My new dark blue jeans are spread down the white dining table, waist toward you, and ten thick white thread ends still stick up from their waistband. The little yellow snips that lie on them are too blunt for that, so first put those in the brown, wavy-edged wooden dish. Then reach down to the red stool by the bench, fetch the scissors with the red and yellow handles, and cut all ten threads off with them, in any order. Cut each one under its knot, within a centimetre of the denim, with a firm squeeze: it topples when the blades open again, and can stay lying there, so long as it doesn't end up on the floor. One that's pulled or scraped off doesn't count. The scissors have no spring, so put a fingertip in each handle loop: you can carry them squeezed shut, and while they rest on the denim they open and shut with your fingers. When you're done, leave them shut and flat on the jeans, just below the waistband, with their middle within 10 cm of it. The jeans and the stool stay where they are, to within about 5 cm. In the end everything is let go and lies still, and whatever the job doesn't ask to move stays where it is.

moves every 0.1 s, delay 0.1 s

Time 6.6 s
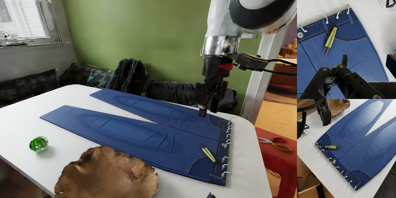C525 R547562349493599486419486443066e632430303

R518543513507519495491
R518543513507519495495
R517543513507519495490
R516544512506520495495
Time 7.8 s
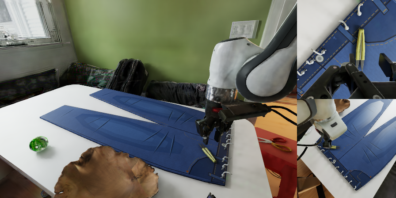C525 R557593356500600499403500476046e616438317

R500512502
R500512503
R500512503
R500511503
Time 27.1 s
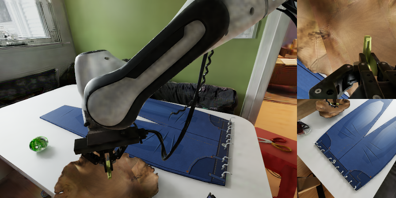C525 R467596330498600495405497470014e575480313

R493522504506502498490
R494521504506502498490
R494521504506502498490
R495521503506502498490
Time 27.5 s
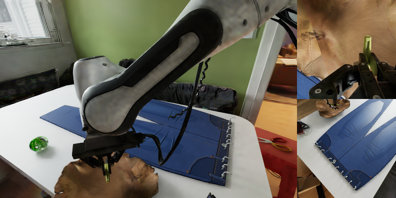C525 R465600330498600494405497470014e573483313

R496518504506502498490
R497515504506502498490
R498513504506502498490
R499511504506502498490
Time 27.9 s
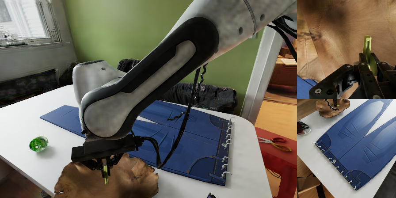C525 R464601330498600494405496470014e572486313

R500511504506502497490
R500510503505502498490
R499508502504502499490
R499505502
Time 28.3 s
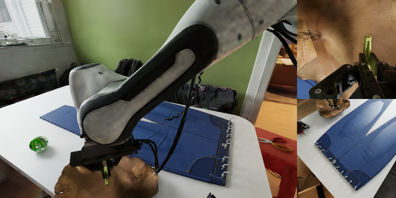C525 R464604331500600498404499471014e572487312

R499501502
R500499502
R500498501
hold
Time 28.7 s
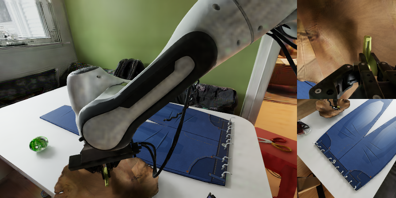C525 R463605331500600501404500472014e571489311

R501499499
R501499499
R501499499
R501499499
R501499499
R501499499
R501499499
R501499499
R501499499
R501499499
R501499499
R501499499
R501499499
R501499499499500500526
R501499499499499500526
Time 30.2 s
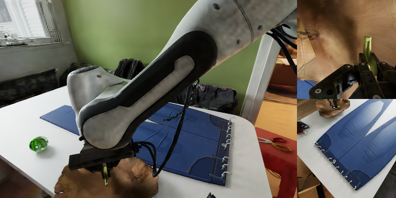C525 R464604331500600500404500472014e571489311

R501500499500499500526
R501500499500499500516
R501501499500499500507
R500501500
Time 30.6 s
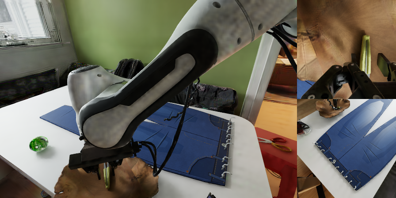C525 R464604331500600500404500472040e571488311

hold
hold
hold
hold
hold
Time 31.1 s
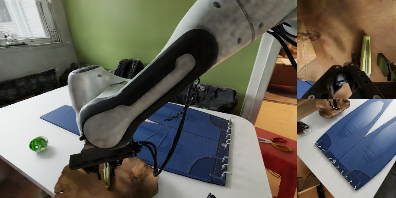C525 R464604331500600500404500472040e571488311

hold
R502488502
R504476504
R512459511
R520446517
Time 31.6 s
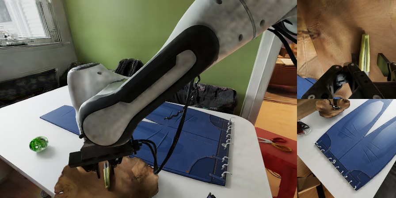C525 R463602332499600500404499471040e572486311

R531450523500504498500
R540459526499508498500
R545471526499511497500
R547484526498513497500
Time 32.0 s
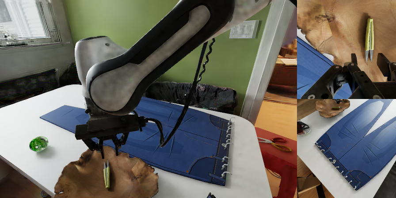C525 R469588339498600501403499474040e577474313

R546492526499514498500
R543496526499515500500
R542498527500515500500
R541497527499515500500
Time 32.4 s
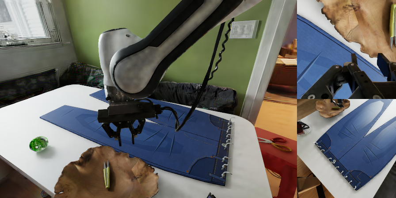C525 R483586350500600500401500485040e584465316

R540496527499515500500
R538496527499515501500
R538495528500515501500
R536496527500515501500
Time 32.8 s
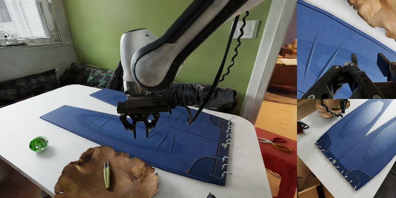C525 R495586359501600500400501496040e589459318

R536495527500515501500
R535495528500516501500
R534495528500515501500
R534495528499515501500
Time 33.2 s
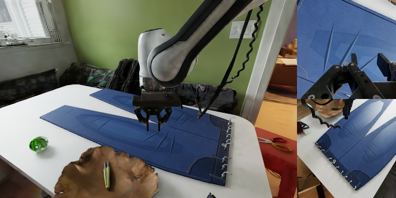C525 R506586369501600500400501508040e593455320

R534496529499515501500
R532496529500515501500
R532496529500515501500
R531496529500515502500
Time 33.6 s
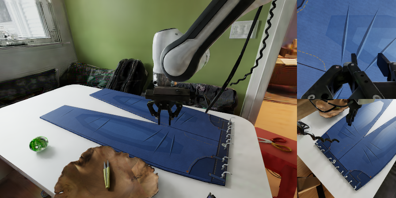C525 R517586377501600500402501518040e597453322

R530495529500515502500
R531495530500515502500
R531495530500515501500
R530495530500514501500
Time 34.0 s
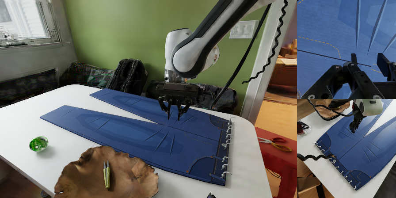C525 R528586386501600500405501530040e600451324

R529495531500514501500
R529496531500515502500
R529496531500515502500
R529496532500514501500
